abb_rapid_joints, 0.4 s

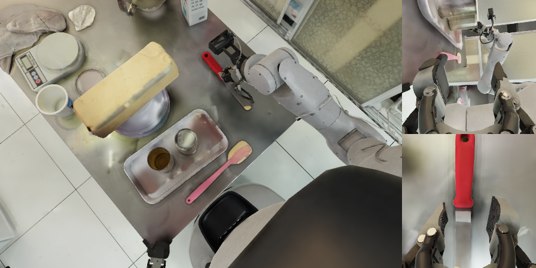R joints -78 -56 88 -117 -63 19 81, 449 -323 56, 57 -3 -82, -5 -100 0, 54. L joints 133 -10 -62 -120 -6 -51 27, 189 186 93, 65 -76 -3, -7 -9 99, 54. Camera 229 -2 796, 16 -15 -98, -68 -74 0
T_ROB_R: MoveAbsJ [-77.6,-56.4,87.7,-117.1,-62.9,19.1,81.4], vmax, fine, tool0;
T_ROB_R: g_MoveTo 53.8;
T_ROB_L: MoveAbsJ [132.7,-9.9,-61.8,-119.8,-6.0,-50.9,26.5], vmax, fine, tool0;
T_ROB_L: g_MoveTo 54.0;

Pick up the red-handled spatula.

T_ROB_R: MoveAbsJ [-74.9,-53.2,83.2,-115.1,-60.9,23.8,80.8], vmax, fine, tool0;
T_ROB_R: g_MoveTo 50.9;
T_ROB_L: MoveAbsJ [133.5,-12.4,-59.8,-118.2,-7.0,-54.4,25.8], vmax, fine, tool0;
T_ROB_L: g_MoveTo 53.6;
